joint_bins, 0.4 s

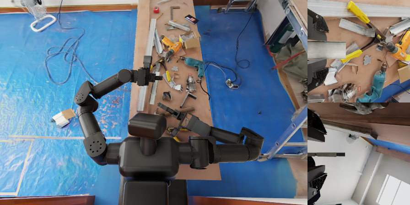R joints -20 -80 59 -140 63 13 -10, 363 -52 134, 56 83 -8, -28 28 92, 46. L joints -87 31 -73 -98 140 33 68, 545 -27 191, 54 -32 -78, -26 -94 20, 36. Camera -161 -41 1182, 46 2 -89, 1 -100 -2

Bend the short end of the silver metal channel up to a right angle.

121 149 127 136 131 122 142 91 128 128 128 128 128 128 128 0
